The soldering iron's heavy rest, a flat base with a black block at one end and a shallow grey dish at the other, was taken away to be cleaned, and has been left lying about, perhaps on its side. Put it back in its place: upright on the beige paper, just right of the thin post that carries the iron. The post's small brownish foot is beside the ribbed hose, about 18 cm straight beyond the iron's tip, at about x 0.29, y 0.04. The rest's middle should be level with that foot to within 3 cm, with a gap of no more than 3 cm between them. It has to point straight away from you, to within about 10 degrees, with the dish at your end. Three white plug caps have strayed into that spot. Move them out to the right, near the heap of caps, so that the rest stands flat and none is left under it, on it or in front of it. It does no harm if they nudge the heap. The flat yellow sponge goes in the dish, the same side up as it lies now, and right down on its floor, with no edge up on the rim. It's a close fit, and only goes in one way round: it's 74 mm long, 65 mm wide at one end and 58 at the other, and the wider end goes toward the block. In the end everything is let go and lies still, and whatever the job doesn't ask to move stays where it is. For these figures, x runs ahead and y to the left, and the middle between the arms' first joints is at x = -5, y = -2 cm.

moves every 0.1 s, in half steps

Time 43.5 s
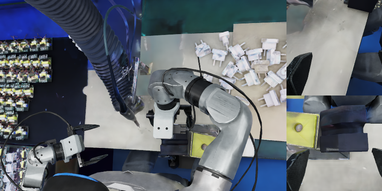C570 R458696250498582443400501504081e496642257 L407693244575562523530500405082e372652188

R490530471
R496530474e492500503
R498532476e492500503
R502528478
R503522482
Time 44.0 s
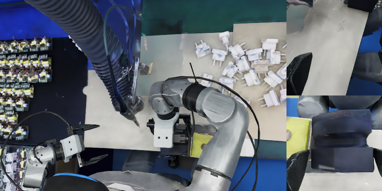C570 R456702245499582443400501503081e495644257 L407693244575562523530500405082e372652188

R503520484
R501514488498498500479
R501508492498498500479
R500502496498500500487
R500502496498500500487
R500502496498500500487
R500480496
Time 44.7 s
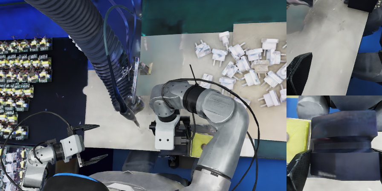C570 R457704244499582443400501503074e495644257 L407693244575562523530500405082e372652188

R500458494
R497460492
R493476490e502480504
R494490494
R496494496
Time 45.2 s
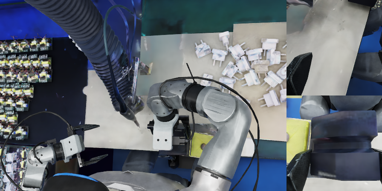C570 R457700244500583444400502503074e495641258 L407693244575562523530500405082e372652188

R497496492
R496494494
R498496496
R498496496
R500498498
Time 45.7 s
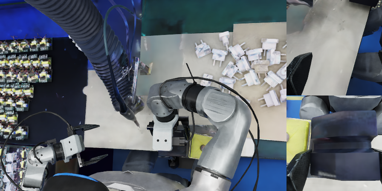C570 R456699243499582442400501503074e495641258 L407693244575562523530500405082e372652188

hold
hold
hold
R499502518500516500490
R499502536500534500490
R498504550502546500490
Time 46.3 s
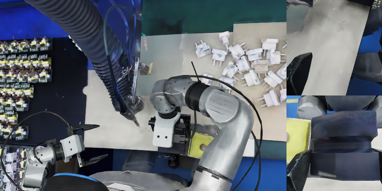C570 R457699246493581442401501514074e497641257 L407693244575562523530500405082e372652188

R498504552502548500490
R496504554500548502490
R496504554500548502490
R496502556502550500490
R496502556502550500490
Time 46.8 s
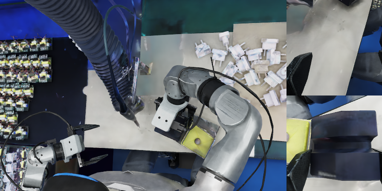C570 R457700257474582449412501547074e500641255 L407693244575562523530500405082e372652188

R496502558502550500490
R494500559500550500490
R497500560502550500490
R499500560502550500490
R503500562502550500490
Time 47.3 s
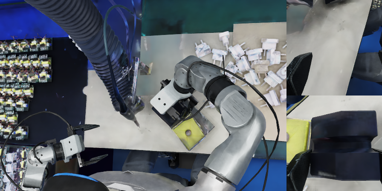C570 R456701268458582461434501575074e502641254 L407693244575562523530500405082e372652188

R505500564502550500490
R509500567502550500490
R511502569502550500490
R512500573502550500490
R508498574502550500490
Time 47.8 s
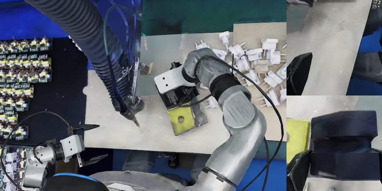C570 R459702281447582479465502594074e502642254 L407693244575562523530500405082e372652188

R496494575502548502490e484514505
R490492577502550500490e479512508
R478486582504550500490
R477482586504550498490
R478494574502540500490
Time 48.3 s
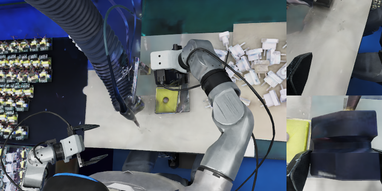C570 R454702295443582498499502600074e496645256 L407693244575562523530500405082e372652188

R483506560504532500490
R499516538504520498490
R508516523504510498490
R505510512502502498514
R505506510504502498509
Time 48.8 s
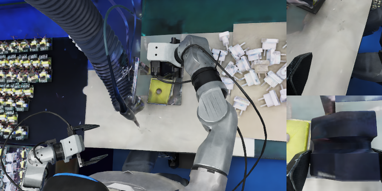C570 R452704301442581503509502600078e489647257 L407693244575562523530500405082e372652188

R509504515512504495507
R513502519517506493500
R512502525521506492500
R515502535523508490500
R515502535521506490500
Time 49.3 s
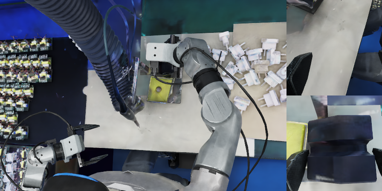C570 R451703304442580513511492599082e491647257 L407693244575562523530500405082e372652188

R516504531517506491500
R516504523511504491500
R515504517508504493500
R529488508504504494500
R538472499500504494500
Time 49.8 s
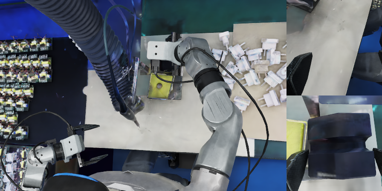C570 R454702306443581517512488598083e492646257 L407693244575562523530500405082e372652188

R550454494495504492500
R539442485492500497500
R527462488494500498500
R507484491
hold
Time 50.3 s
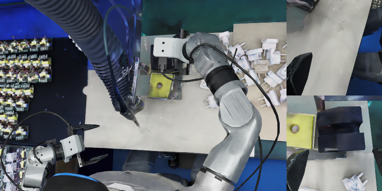C570 R459694303444581514512492599083e500640256 L407693244575562523530500405082e372652188

R506500506
R509500507
R509500507
R506500506
R504500504
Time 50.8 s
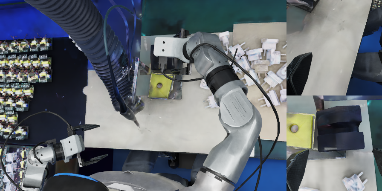C570 R460694304444582514513492599083e500640256 L407693244575562523530500405082e372652188

R504500504
hold
hold
hold
hold
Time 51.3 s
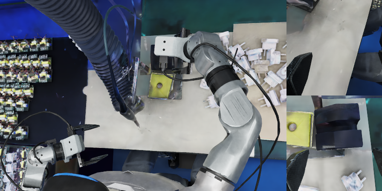C570 R461694304445582515514491599083e500640256 L407693244575562523530500405082e372652188

hold
hold
hold
hold
hold
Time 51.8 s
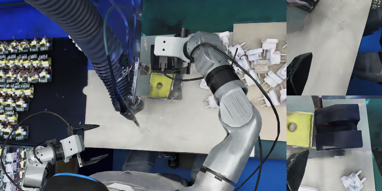C570 R460694304445582515513491599083e500640256 L407693244575562523530500405082e372652188

hold
hold
hold
hold
hold
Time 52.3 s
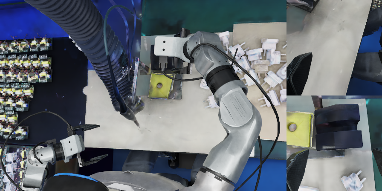C570 R460694304445582515513491599083e500640256 L407693244575562523530500405082e372652188

done
